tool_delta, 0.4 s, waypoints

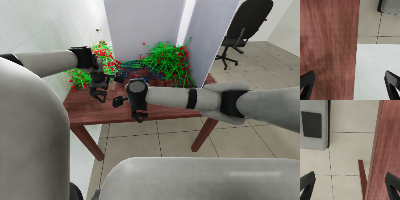R -48 463 364, -1 100 0, -11 0 99, 89. L -222 409 436, 0 100 -1, 12 -1 -99, 89. Base. Camera 594, 0 72 70, 100 0 0

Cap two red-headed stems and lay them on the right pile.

R500500500500500500499 L500500500500500500499 B518506497
